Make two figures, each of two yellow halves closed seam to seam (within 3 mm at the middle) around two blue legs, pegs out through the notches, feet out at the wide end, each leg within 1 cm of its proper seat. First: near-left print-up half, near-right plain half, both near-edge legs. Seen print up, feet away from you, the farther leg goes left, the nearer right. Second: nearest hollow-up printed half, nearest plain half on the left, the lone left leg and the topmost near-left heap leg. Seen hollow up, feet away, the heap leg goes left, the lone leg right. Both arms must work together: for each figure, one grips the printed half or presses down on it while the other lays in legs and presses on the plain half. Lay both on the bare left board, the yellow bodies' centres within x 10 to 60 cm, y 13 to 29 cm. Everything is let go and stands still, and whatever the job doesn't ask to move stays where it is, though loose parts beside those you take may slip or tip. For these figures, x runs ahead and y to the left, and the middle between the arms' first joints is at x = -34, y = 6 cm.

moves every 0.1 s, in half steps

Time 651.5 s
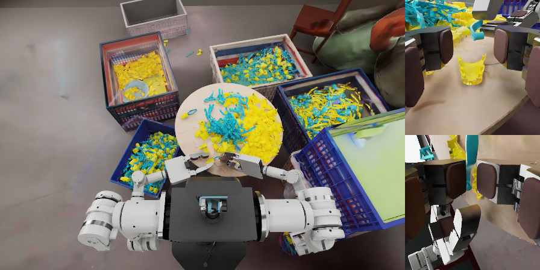C563 R529827379422547541533587464018e644798260 L511828377593510536536500407056e417804258

Le486502499
Le486502499
Le486502499
Le486502499
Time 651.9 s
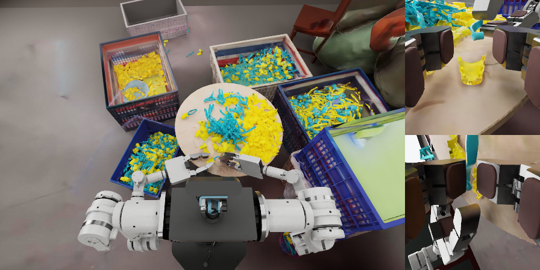C563 R529827379422547541533587464018e644798260 L511828377593510536536500407057e417804257

Le486502499
Le486502499
Le486502499
Le486502499
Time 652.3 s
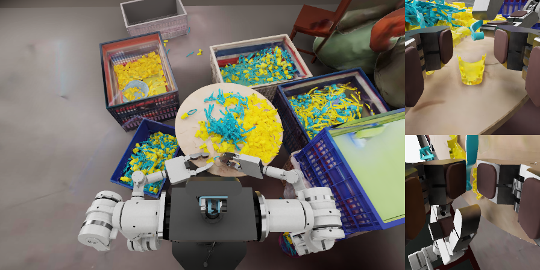C563 R529827379422547541533587464018e644798260 L511828377593510536536500407056e417804257

Le486502499
Le486502499
Le486502499
Le486502499
